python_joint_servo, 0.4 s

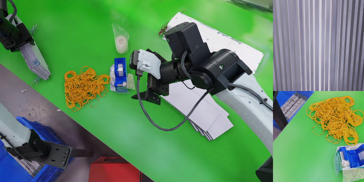R joints 51 128 133 -57 -35 -35, 269 91 249, -13 76 -63, 99 17 -1, 98. L joints 26 116 96 -59 -1 -21, 387 593 92, 16 10 -98, 73 -69 5, 47. Camera 69 47 734, 33 8 -94, 23 -97 0
right.servo_j([0.898, 2.228, 2.324, -0.987, -0.618, -0.614])
right.gripper.move(0.098)
left.servo_j([0.455, 2.028, 1.683, -1.036, -0.022, -0.363])
left.gripper.move(0.047)

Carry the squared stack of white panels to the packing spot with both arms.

left.servo_j([0.454, 2.034, 1.627, -0.982, -0.079, -0.371])
left.gripper.move(0.001)
